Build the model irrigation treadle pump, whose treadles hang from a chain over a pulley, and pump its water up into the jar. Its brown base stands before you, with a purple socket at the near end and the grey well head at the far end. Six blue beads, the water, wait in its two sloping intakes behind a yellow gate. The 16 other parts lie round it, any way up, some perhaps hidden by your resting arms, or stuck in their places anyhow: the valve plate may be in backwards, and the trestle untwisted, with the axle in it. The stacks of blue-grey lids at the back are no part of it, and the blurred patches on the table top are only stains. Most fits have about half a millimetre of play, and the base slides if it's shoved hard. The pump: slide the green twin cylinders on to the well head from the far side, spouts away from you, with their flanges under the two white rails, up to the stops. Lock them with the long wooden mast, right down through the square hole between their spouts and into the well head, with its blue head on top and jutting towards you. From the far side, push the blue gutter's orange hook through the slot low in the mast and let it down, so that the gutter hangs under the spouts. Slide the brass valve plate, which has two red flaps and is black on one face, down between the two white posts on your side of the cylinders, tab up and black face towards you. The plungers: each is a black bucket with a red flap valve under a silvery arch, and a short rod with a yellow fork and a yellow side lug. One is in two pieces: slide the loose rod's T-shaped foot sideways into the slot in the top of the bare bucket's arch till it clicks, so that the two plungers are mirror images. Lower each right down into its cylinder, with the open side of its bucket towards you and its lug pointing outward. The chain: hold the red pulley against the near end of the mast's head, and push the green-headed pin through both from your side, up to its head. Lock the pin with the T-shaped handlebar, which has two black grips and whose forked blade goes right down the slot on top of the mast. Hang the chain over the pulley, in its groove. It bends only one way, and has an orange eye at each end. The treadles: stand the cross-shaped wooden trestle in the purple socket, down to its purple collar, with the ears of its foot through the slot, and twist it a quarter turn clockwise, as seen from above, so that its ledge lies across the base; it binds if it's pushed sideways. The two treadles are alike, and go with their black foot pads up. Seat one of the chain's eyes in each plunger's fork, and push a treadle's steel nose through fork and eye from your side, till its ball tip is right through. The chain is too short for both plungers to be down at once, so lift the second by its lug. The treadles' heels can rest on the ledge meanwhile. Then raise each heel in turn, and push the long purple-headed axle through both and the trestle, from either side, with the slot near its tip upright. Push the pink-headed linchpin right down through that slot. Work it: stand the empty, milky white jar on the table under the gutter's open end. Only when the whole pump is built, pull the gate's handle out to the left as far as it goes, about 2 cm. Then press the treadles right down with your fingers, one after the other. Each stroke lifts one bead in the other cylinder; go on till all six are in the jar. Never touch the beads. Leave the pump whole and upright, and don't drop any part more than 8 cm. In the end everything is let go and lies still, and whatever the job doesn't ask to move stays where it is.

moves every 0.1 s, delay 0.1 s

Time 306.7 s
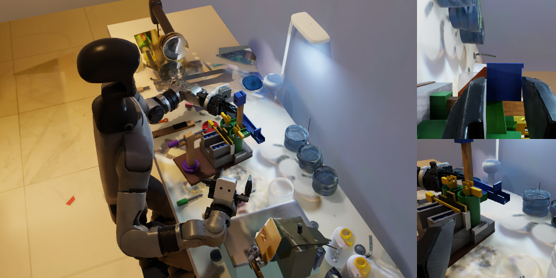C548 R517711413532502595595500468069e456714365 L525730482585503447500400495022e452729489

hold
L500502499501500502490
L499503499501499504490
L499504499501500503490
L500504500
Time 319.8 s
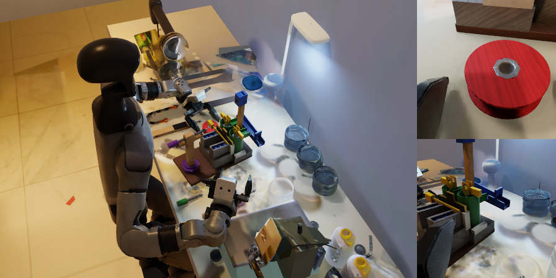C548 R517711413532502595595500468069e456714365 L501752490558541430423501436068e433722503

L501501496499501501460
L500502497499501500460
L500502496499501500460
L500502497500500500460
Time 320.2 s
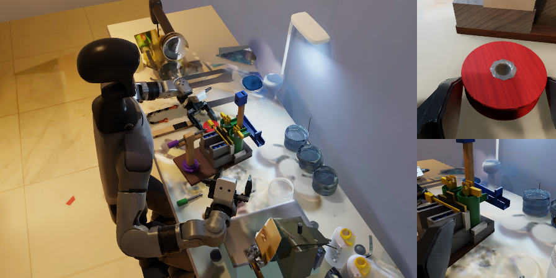C548 R517711413532502595595500468069e456714365 L501752490558540429423500437054e434722503

L499502497
L499501497
L499501497
L499502498
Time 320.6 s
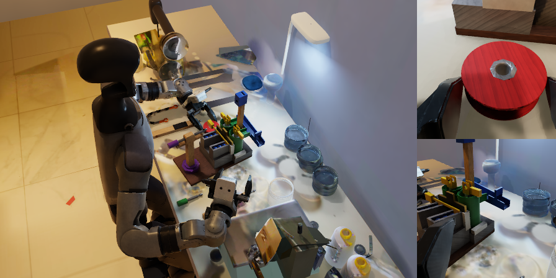C548 R517711413532502595595500468069e456714365 L501752490558540430423501436054e434722503

L499502498
L499502498
L499501498
L499501498
L499501498
L499501498
L499502498
L499502498
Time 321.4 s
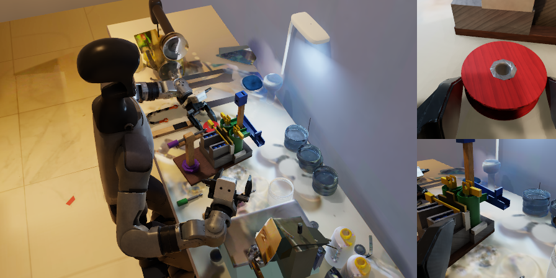C548 R517711413532502595595500468069e456714365 L501752490558540429423501437054e434722503

L499501498
hold
R496499492497502499500 L500495498
R492498484494504498500 L500489499
R488495474489506495500 L500483499
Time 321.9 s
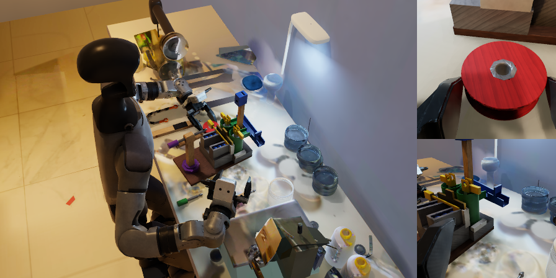C548 R517712411534504594594500466069e455713364 L501752490558541430423500437054e433722503

R485493469487507493500 L501479499
R484493467484509491500 L501485498
R484493467482510491500 L502492498
R485493467481510491500 L502496499
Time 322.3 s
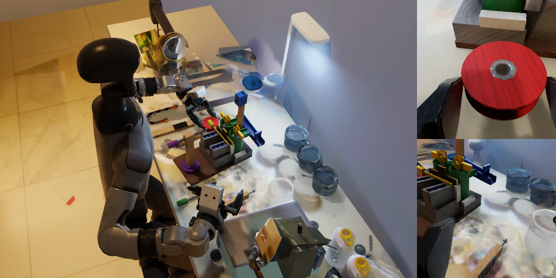C548 R511711400544517588590489458069e445708362 L501747490557542430422500437054e432720505

R486493468480509491500 L501497500
R486494469480509491500 L501497500
R486495469480509492500 L501497500
R485496470479508493500 L501497499
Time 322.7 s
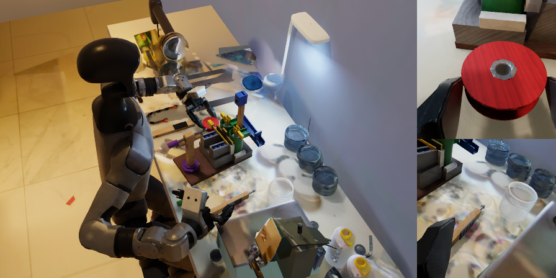C548 R506709388556531577583470453069e436703363 L501747490557542429422500437053e432720505

R485497470478508494500 L501497499
R485497471478508495493 L501498499
R485498472478508495493 L501498500
R485498473478507496491 L501498500
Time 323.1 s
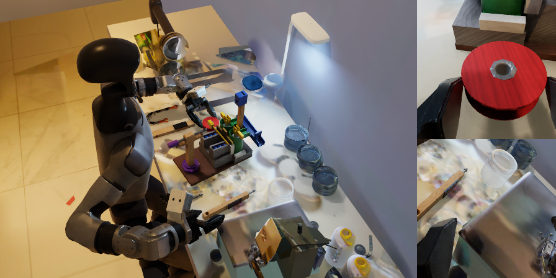C548 R501709378565544562575453454065e429700365 L501747489557541429422500437053e432720505

R484499473477506497494 L501498500
R484499474477505498495
R483500475476505498500 L501498500
R483500476476504499493e486487509
